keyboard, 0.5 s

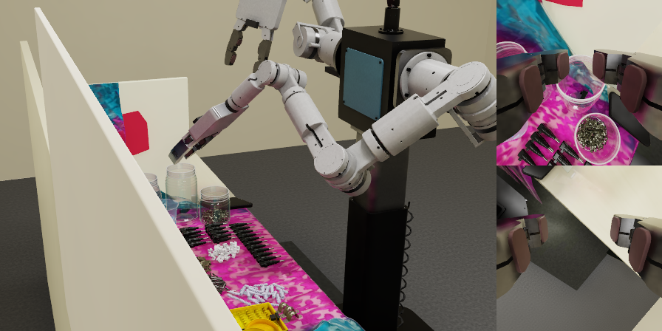R -18 462 2302, -29 95 -8, -84 -22 50, 101. L -213 664 1928, -59 68 43, 58 -1 81, 42. Camera 870, 0 34 94, 100 0 0

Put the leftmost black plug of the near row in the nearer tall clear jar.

L> d14 r44 s13 z29
